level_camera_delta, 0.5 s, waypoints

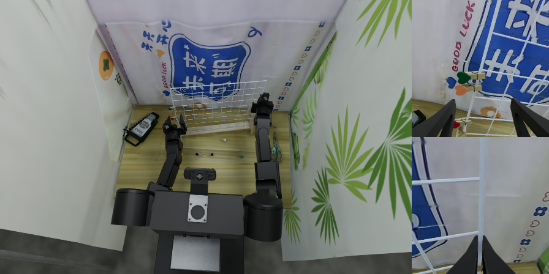R 292 998 765, 11 13 99, 99 -1 -11, 4. L -148 1051 669, -2 -2 100, 97 -25 2, 61. Camera 1365, 1 88 47, 100 -1 0

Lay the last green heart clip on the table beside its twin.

R502499500499501500496 L486489527503495498501
